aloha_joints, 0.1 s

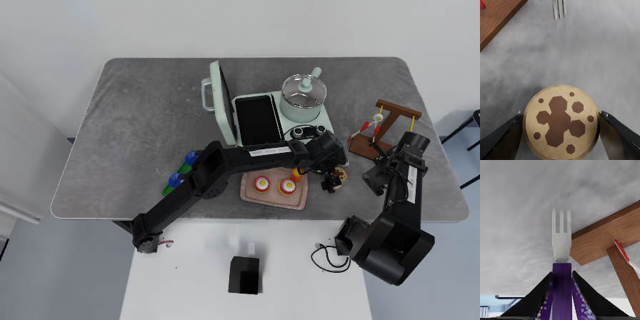R joints -33 58 38 -34 0 -154, 227 -453 101, 42 -34 -84, 81 56 18, 15. L joints -68 142 119 -24 13 14, 216 -297 58, 5 -69 -72, -100 -8 0, 60. Camera -177 5 860, 49 2 -87, 2 -100 -1
[-1.181, 2.485, 2.078, -0.414, 0.235, 0.253, 0.68, -0.575, 1.012, 0.661, -0.600, 0.003, -2.691, 0.18]

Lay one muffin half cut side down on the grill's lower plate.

[-1.181, 2.485, 2.078, -0.414, 0.235, 0.253, 0.64, -0.512, 0.896, 0.533, -0.353, 0.106, -2.834, 0.00]
